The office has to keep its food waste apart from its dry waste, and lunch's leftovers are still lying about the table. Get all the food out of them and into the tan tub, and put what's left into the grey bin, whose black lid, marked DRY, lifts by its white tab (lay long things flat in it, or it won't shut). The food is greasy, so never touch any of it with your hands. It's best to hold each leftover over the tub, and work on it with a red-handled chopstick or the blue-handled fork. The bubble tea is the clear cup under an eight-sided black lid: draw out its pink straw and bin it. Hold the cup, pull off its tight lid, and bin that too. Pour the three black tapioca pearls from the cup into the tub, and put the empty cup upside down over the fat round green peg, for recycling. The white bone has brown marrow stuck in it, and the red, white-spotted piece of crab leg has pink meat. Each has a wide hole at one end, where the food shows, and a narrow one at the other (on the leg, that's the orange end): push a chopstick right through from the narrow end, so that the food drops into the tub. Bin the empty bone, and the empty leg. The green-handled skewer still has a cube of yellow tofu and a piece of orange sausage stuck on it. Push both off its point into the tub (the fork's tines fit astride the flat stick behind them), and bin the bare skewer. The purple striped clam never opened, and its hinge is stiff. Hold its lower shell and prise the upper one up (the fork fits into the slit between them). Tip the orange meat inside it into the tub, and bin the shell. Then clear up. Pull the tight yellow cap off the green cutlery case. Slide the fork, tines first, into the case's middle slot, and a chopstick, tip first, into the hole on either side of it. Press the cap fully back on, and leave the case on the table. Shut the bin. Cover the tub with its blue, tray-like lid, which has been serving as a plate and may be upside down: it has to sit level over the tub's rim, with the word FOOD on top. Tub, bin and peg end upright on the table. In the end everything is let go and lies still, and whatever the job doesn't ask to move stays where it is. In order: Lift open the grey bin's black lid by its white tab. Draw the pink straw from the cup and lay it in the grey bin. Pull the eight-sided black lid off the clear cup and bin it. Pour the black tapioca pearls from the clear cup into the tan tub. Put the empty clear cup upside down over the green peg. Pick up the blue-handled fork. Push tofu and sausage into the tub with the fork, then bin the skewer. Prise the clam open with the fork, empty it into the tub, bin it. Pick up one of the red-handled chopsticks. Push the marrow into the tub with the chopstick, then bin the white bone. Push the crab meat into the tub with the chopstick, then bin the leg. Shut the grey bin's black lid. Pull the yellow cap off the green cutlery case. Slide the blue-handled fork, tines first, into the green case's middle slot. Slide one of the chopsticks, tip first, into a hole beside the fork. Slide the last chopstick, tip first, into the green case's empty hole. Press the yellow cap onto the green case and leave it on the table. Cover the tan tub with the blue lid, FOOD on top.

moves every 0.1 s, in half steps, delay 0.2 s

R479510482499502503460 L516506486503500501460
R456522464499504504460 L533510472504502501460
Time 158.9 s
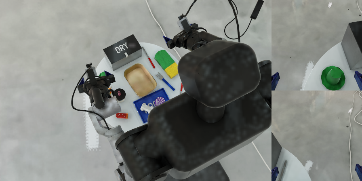C574 R544795409449555566580501560104e611764307 L451803357474560576594500533104e498764244

R443530452498504505460e481500471 L544516462504504501460e508484438
R466520469497502503460e509498495 L528508476503502501469e485486452
R462520471501498502460 L529510475501502502481
R455524467503498501460 L535506473505502502493
R440532455499498504472e486500484 L542516462504504501500e511478445
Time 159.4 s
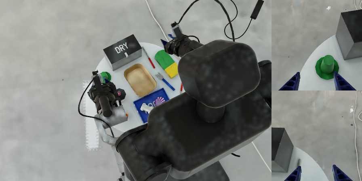C574 R534799402449553568581503558028e608764302 L458805350474557578595500532041e500761235

R466520474501500502489e508500504 L528510476e490482459
R461522473503494501500 L528510476503502501500
R448522472505492502500 L535508473507502502500
R438530462503492503500 L544516462
R464520475e504502511 L528510476503502501500e507482472
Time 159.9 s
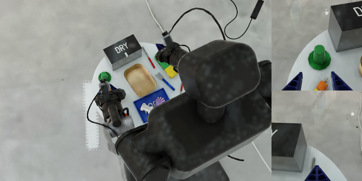C574 R522805394446550567579504561000e605764300 L467808343475553581595500530041e503757225

R462522475503490501500e510502522 L528508478e503482472
R448524473507486502500 L534512469503504501500
R439532464507484502500 L544516462504504501500
R460520476503490501500e499502522 L527512474
R461522480503488501500e506502536 L524514479502500499500
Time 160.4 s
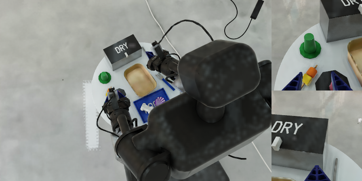C574 R510812386439546564574503568000e604764302 L475810335476549584596500528041e508752218

R454524478506482500500 L523508481
R452526472506482500500 L526514476502502499500
R464522481504486501500 L519510483
R479512488503492501500e500500525 L511508488
R481508494502494499500e502500531 L507504495
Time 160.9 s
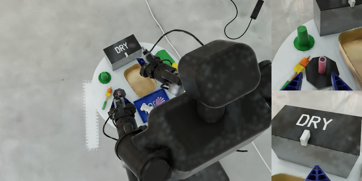C574 R500818381431544558565502576000e602764308 L480812331477548585596499527041e513748214

R478510493504492499500 L506504500
R478510493502492499500 L506506500501500502500
R483510495500494500500 L506506498
R484504497503494501500 L506506498
R488506496e502498525 L504504499e493500498
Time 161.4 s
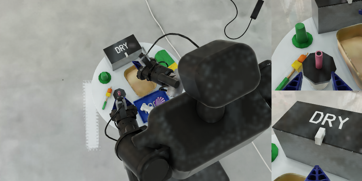C574 R495820379428543554561501580000e601764313 L482813330476547585596500527041e514748214

R488502502e502498529 L501504504e490504501
R490500508 L501506510
R491500511500498500500 L500506511
R496502508 L500504506
R497500503
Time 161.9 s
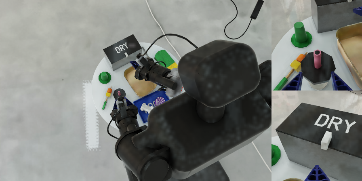C574 R493821380427542553559500581000e601764317 L482814331476547585596500527041e513748215

hold
hold
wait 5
R491504516 L498502505
R481508532502498499500 L498506511502502499500
R486498532 L496506514
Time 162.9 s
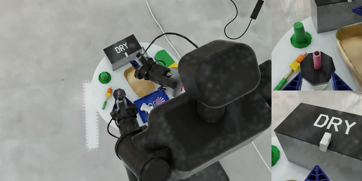C574 R492821381426542553559500581000e600764319 L482815332476547585596500527041e513749216

R493490522 L495506510
R496470514 L495506510
R496450512e522490545 L495506510
R485436524e515484561 L493506511
R479436531 L493506511
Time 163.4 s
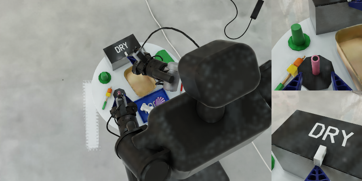C574 R490817386427543553559500581000e598762326 L481816335477547585597500526041e511751218

R484456522 L496502506
R483466531 L496502506
R479468543 L494504508
R483470538 L494504508
R485478537 L496504506
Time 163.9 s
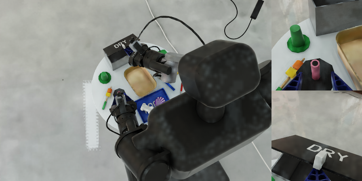C574 R484805394426542552558500582000e598758338 L481817337477547586597500526041e511753220

R482484540e481476543 L496504506
R482478545e479474543 L496504506
R491492524 L497502503e487502500
R494500519 L496502501e487502500
R490502520 L499502503
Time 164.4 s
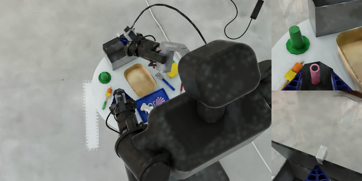C574 R480800402426542553558500581000e593754346 L480818339477547585596499527041e510754221

R488498521 L499502503
R491498518 L499502503
R493500515
R494500515 L499500503
R494500513e493488515
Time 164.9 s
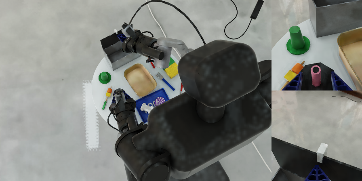C574 R478801406426542553558500581000e590752349 L480819339477547585597500526041e508754222

R496498512e493486517 L499500503
R496498514
R499502509
R501502504
hold
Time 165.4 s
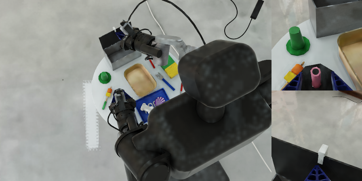C574 R476800409426542553558499581000e588750351 L480819340477547585597500526041e508755222

hold
hold
R500500500500500500540 L498500501500500500460
R500500500500500500540 L498502501500500500460
R500500500500500500540 L497500499500500500474
R500500500500500500540 L499500498500500500490
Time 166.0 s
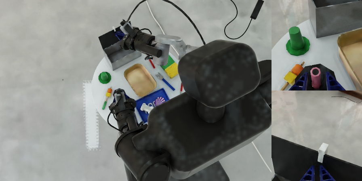C574 R476800409426542553558499581029e588749351 L480819340477547585597500526011e508755222

R501500502500500500535 L499500498500500500490
R503500501500500500521 L499500498500500500490
R503502501500500500507
hold
hold
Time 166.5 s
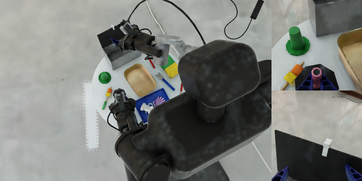C574 R476800409426542553558500582077e588749351 L480819340477547586597499526011e508755222

hold
R508502493 L500470500
R512502485 L500440500
R510502486 L501442504
R514502485 L503442503
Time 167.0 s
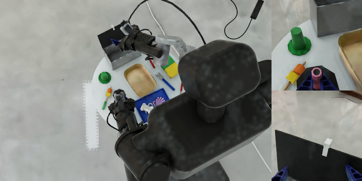C574 R477800407426542553558499582077e589750351 L479814339477547585596500526011e507754220

R517502481 L503434501
R513504483 L504440505
R518504479497498503500 L506444511501504502490
R528506476 L508438516499506503490
R538510468498494505500 L511444545496516508490
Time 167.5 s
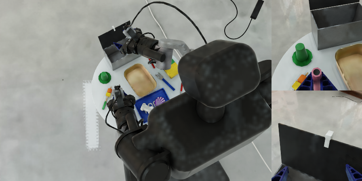C574 R480800403425541552557500582077e594752348 L480800340477548585597500526011e503752218

R539508461496492508500 L519466566493524511490e414532557
R528508478498494505500 L513480549497516510490
R521506474498492505500 L511490549494516508490
R527504467498490505500 L513498561489522510490
R527510469497492503500 L508490561491520511490
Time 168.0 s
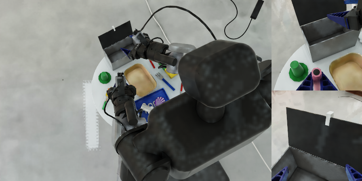C574 R488802397420538547552505585077e605754346 L482794350486552584599507512011e489756228

R522506465499490503500 L508492559489518512490
R524504458499486504500 L507494568486522515490
R522506465499488503500 L503490556490518514490
R518504462499488503500 L500494555488516515490
R517502452499486503500 L503500564482518517490
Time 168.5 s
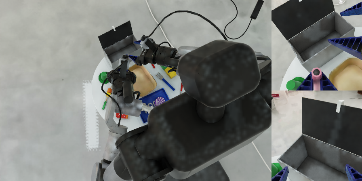C574 R495804388415536538543507590077e615753345 L484792367495561579598520491011e475759250

R516506461498490501500 L500492555488514513490
R513502459499488503500 L500498555486512515490
R515500450499484503500 L499508564481514519490
R514504461498488501500 L502502554488512515490
R510500461500490500500 L499510551488510515490
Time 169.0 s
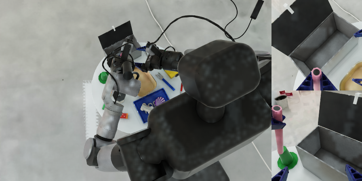C574 R499804378411535528533509594077e621751344 L484793380495570571593530477011e470756269

R513502453500486500500 L499524559482514521490
R513502457498488501500 L501514552487512517490
R515502463500490500500 L499522547488510515490
R515502452500488500500 L498534554485510518490
R516504461498490501500 L499528547487508517490
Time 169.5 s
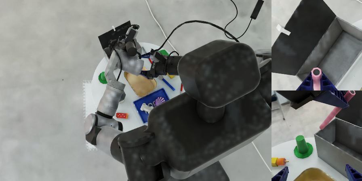C574 R502804368408535520524509597077e626749345 L483797392491577563585539464011e471751289

R520506459498488501500 L497540535490506514490
R528508452499486498500 L498558530493506511490
R520506466499492498500 L500542517494504506490
R519504470497494499500 L499542504e500490513
R524506471497492499500 L501546504e500494506
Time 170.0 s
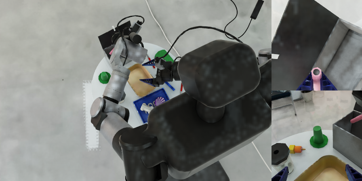C574 R507806358407536510514510598077e631746344 L482808402486581557578544456011e477746300

R526508470499492496500 L497552497
R512504481 L500528500
R512504485 L502524499
R516506486499498498500 L503524501
R517506488 L502526499
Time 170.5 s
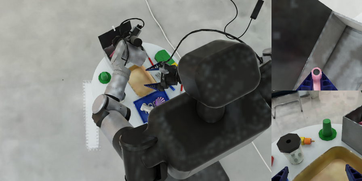C574 R511807353407537506511510599077e634744344 L482816402486581557578545456011e478746301

R511502490497498499500 L502522499e496492506
R509502490 L502518499e492490507
R507502491 L498512501
R507502491499498498500 L500512500
R506502494 L501512502
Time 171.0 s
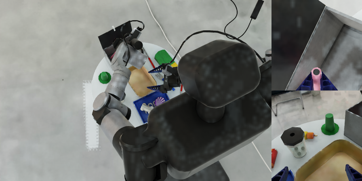C574 R515808350408538504510512599077e636743343 L482822401486581557578545456011e479745302

R505500496 L503512501
R505500496 L503508501
R503500497 L503502501
Le493492505
Le493492505
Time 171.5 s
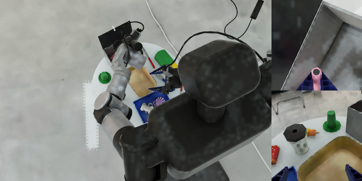C574 R516809349408539504509512599077e637743343 L482824401486581557578545456011e479745303

L501498504
hold
hold
hold
hold
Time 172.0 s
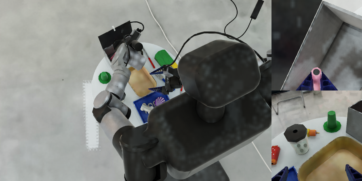C574 R516809349408539504509512599077e637743343 L482824402486581557578545456011e479744303

hold
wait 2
L500500500500500500514
L500500500500500500512
L500500500500500500509
hold
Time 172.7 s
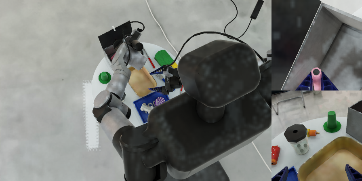C574 R516809349408539504509512599077e637743343 L482824402486581557578545456021e479744303

hold
hold
L501480496
L501462491
L500454475502492495500
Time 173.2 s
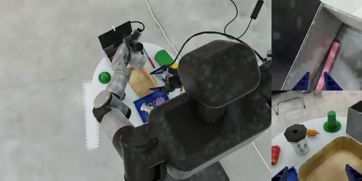C574 R516809349408539504509512599077e637743343 L482822401485581556577545456021e476745301

L498454458503486490500
L497462444502482489500
L497468437502478489500
L498478446502482489500
L498480446502480489500
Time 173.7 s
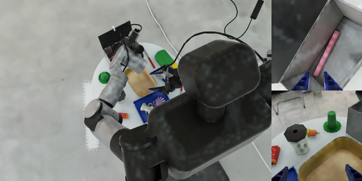C574 R516809349408539504509512599077e637743343 L481813390483582555586540467021e470747294

L495478436502474487500
L497484450502482489500
L496486453502480489500
L494486439503472484500
L495488432502468482500
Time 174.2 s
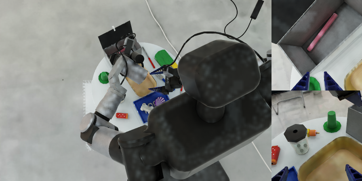C574 R516809349408539504509512599077e637743343 L480809376481582553594531485021e467751282

L494492434502468482500
L499496435503468484500
L497502429503468484500
L502508427502470482500
L500512426503472484500
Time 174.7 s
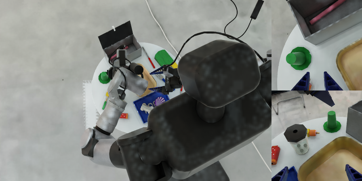C574 R516809349408539504509512599077e637743343 L480807357479584549597514517021e468755268

L499508449501482491500
L501510453499484492500
L501510453501482491500
L502516451501484491500
L501510466502488493500
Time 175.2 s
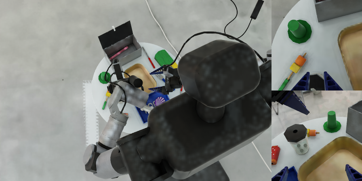C574 R516809349408539504509512599077e637743343 L480810344479586547594505534021e470758256

L500510475501490496500
L499510479501492496500
L502512480501494496500
L499510484501494497500e514502480
L500508487
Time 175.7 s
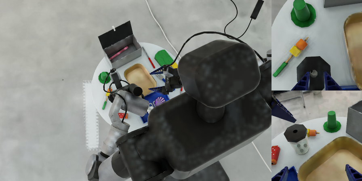C574 R516809349408539504509512599077e637743343 L481813338479586546591501541021e473758249

L500508494
L499510498499498498500
L497514499
L500512500
L499506498
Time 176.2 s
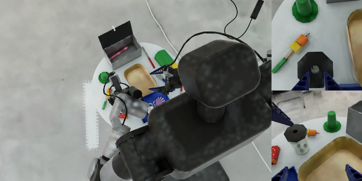C574 R516809349408539504509512599077e637743343 L481816337479586546590500543021e474758246

hold
hold
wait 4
L498504501500500500540
L499510503500500500540
L498514501498500501540
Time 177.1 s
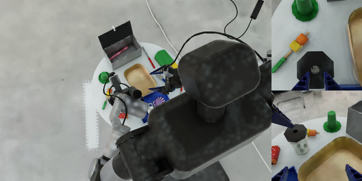C574 R516809349408539504509512599077e637743343 L480817337479586546590500543044e475759246

L500512500498500501528
L499512503500500500516
L499512503500500500505
L498518501
L501520502
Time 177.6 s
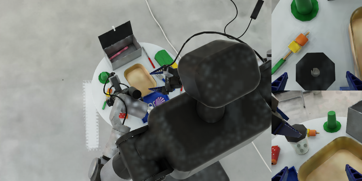C574 R516809349408539504509512599077e637743343 L480819338478587545590500543081e475759246

L500514500
L501514502
L501514502
L501514502
L499514503
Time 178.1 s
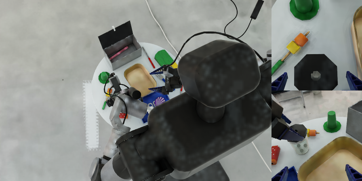C574 R516809349408539504509512599077e637743343 L480823338478587545590500543081e475759246

L499514503
L501512502
L501508502
hold
hold
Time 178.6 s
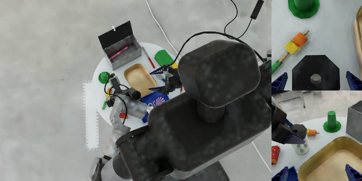C574 R516809349408539504509512599077e637743343 L480826338478587545590500543081e476759247

hold
hold
L501500502500500500460
L501500502500500500460
L500500500500500500460
L502500499500500500460
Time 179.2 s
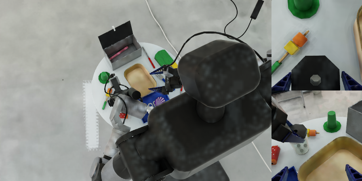C574 R516809349408539504509512599077e637743343 L480826339478587545590500543060e476759247

L502500499500500500460
L502500499500500500460
R500502500 L502482499
R500504500 L502464499
R497506499 L511444507501506491490
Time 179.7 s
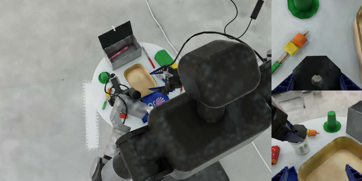C574 R516809349408539504509512599077e637743343 L480824338478587544590500543060e475759248

R497504497 L518436511499510484490
R497504499 L526434521499512479490
R497504499 L534438526499516473490
L520458521500510483490
R497500499 L518468528500510483490
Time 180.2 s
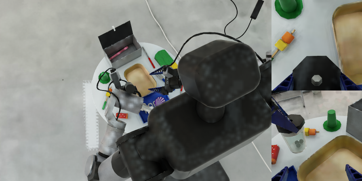C574 R516810349408540504509512599077e637744343 L488812340499590543593485534060e471758251

R497502499 L541472532497518473490
R497504497 L540478543500518470490
R497504497 L544492540500518470490
R497504497 L541514532498520471490
R497504499 L540526530500520470490
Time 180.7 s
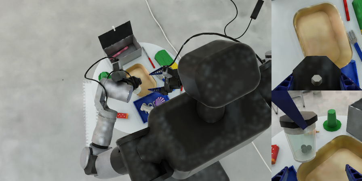C574 R515811349408539504509511599077e636745342 L498806348525588540591464521060e467756259

R480510498 L519520517498510482490
R466516499 L500506506
R462514500 L497498503
R480508503 Le508504497
R484506501
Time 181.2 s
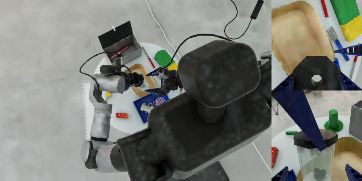C574 R510813349408539504509512599077e632747342 L503810352541584537587452513060e468756264

R484508501
R481508500
R485506501
R485506501
R486506503
